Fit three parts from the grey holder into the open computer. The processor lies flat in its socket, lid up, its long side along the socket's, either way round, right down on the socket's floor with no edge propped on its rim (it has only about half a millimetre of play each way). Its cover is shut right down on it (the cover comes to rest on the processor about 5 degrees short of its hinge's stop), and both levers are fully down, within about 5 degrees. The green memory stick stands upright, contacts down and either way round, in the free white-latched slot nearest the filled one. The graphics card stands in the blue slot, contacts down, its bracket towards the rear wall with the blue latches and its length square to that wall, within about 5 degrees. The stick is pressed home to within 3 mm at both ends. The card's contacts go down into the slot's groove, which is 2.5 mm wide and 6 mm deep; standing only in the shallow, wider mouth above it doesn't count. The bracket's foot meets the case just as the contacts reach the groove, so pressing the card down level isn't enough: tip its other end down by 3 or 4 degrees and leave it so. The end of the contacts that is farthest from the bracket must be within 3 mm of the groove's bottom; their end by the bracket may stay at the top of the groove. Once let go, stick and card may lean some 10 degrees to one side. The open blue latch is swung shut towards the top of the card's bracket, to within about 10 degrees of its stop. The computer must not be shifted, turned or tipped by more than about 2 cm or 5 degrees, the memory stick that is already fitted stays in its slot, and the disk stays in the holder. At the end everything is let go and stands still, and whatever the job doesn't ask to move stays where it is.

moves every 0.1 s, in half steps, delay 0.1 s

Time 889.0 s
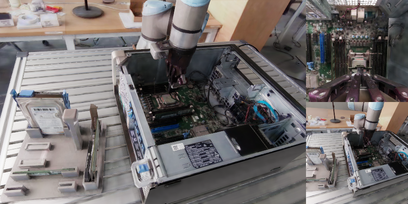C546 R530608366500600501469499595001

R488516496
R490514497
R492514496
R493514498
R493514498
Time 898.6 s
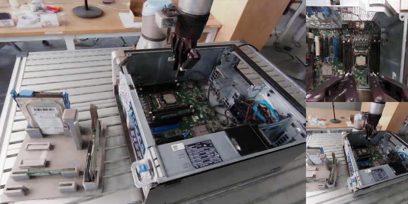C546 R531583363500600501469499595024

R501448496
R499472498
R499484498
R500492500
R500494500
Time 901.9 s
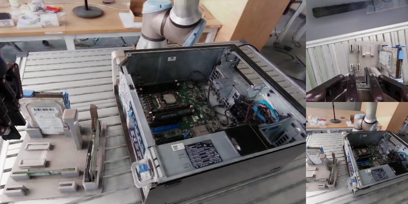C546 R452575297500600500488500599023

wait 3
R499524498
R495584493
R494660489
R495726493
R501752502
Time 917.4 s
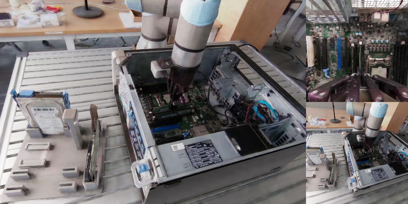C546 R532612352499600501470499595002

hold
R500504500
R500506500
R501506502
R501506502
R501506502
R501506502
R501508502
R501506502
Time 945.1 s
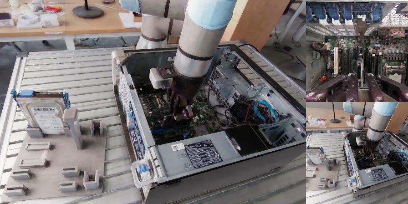C546 R529605334497600500469499595015

hold
R502500499500498500514
R502500499500498500510
R502500499500498500511
R501500502500500500511
R501500502500500500507
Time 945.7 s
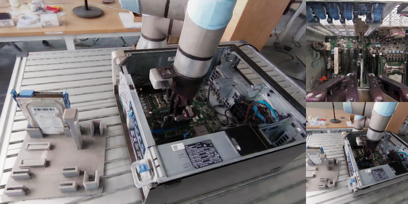C546 R529605334497600500469499595023

R500498500
R500498500
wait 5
R497464492
R494430487501500497500
R471402483503500490494
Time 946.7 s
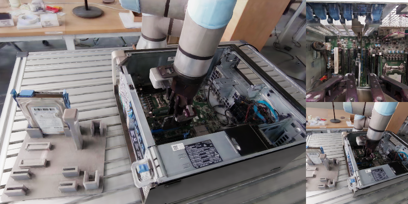C546 R529604334497600500469499595026

R448386478505500483494
R428382476507500478484
R415380475508500474484
R408380473508500474479
R406378473509500471480
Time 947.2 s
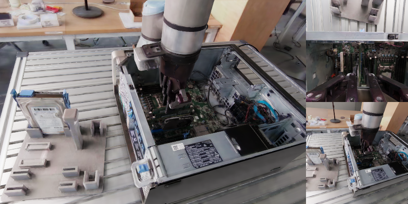C546 R522588330505600503469499595016

R427408479507500478488
R450436485506500485490
R472466493503500490500
R486486496
R493496498
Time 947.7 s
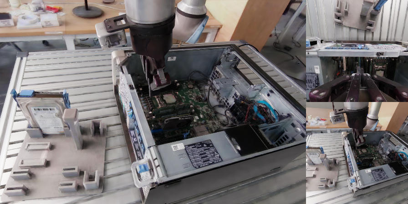C546 R512575328515599506469499595000

R496500499
hold
hold
hold
hold
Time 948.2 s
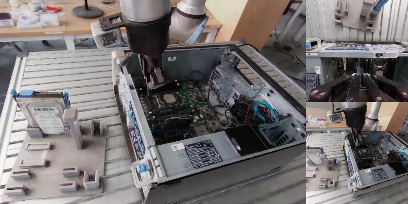C546 R511574327516598507469499595000

R468504488504500492500
R404506468510500473500
R369506459513502464500
R384504464510502467500
R415504475507502477500
R451502487504502486500
R477500493502500493500
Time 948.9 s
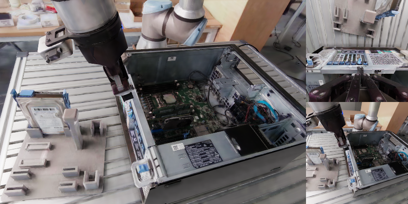C546 R497575323529595511469498595000

R489500498
R496500499
hold
hold
R503524501
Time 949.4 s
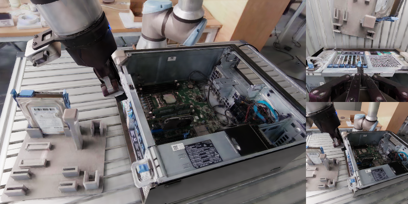C546 R494576322532594512469499595000

R507570502
R510592503
R510584505
R510560503
R508536504
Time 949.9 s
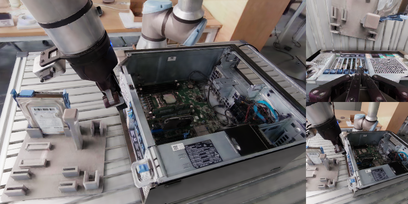C546 R495584322532594512469499595000

R507518502
R505510502
R504504501
R504502501
hold
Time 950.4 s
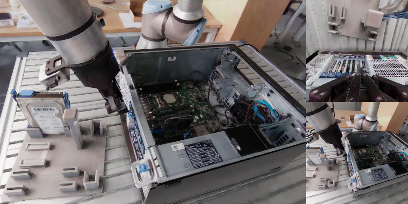C546 R495587323532594512469499595000

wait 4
R498502501
R500508500
R500512500
R501516502
R501514502
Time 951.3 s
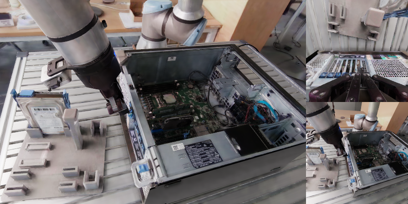C546 R496588323531594512469499595000

R501516502
R503514501
R503514501
R503512501
R504512501
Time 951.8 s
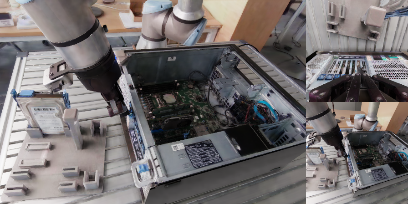C546 R496590323531594512469499595000

R504512501
R504510501
R504510501
R505508502
R505508502
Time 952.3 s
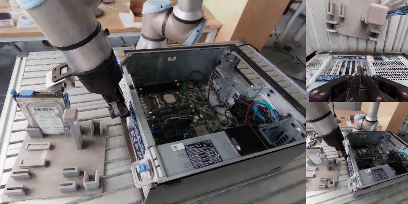C546 R497591323531594512469499595000

R507506502
R507506502
R507504502
R507502502
R507502502
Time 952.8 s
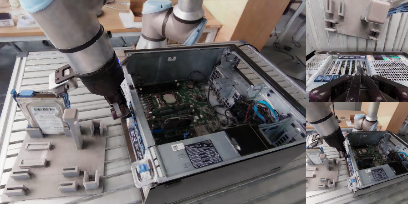C546 R498592323531594512469498595000

R507500502
R507500502
R505500502
hold
hold
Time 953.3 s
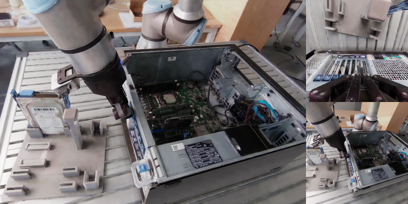C546 R498592324531594512469498595000

hold
R483468495500500500528
R466438488500500500528
R454404484500500500540
R444378479498500501540
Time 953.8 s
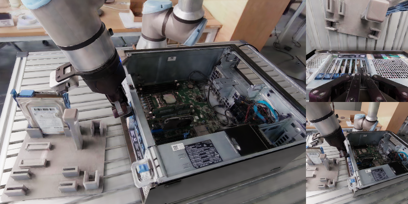C546 R497588323532594512469498595013

R455400486500500500540
R469428490500500500540
R482456496500500500540
R489478498500500500540
R493488498500500500538
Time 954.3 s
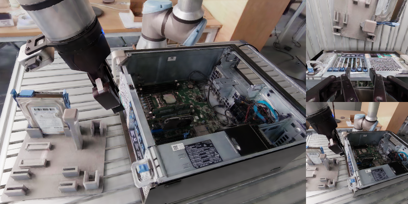C546 R492577321532594512469498595057

R496494499498500501524
R496496499498500501513
R498498501498500501508
hold
hold
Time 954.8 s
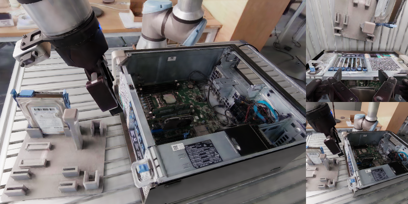C546 R491575321531594511469499595088

hold
hold
hold
hold
hold
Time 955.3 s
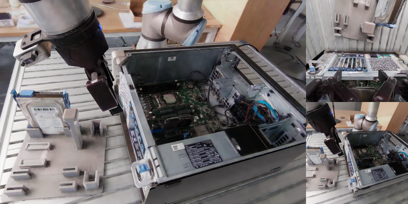C546 R491576321531594511469499595087

hold
hold
hold
hold
hold
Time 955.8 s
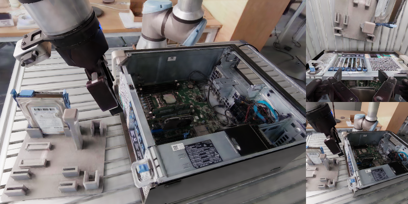C546 R491576321531594511469499595087

hold
hold
hold
hold
hold
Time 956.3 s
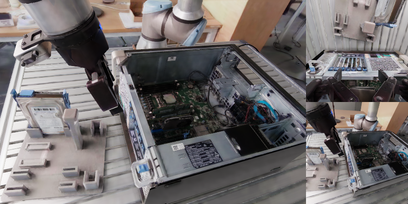C546 R491575321531594511469499595087

done
